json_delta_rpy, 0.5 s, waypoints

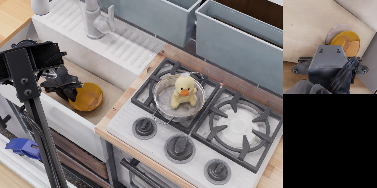R 254 290 -79, 17 -34 -92, 44 -81 38, 7. Camera -24 -111 602, 46 33 -83, 58 -81 0

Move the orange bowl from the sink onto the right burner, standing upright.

{"arm": {"position": {"x": -2.1, "y": -6.0, "z": 35.3}, "rotation": {"roll": 0.5, "pitch": 0.2, "yaw": 0.0}, "grip": 0.00}}
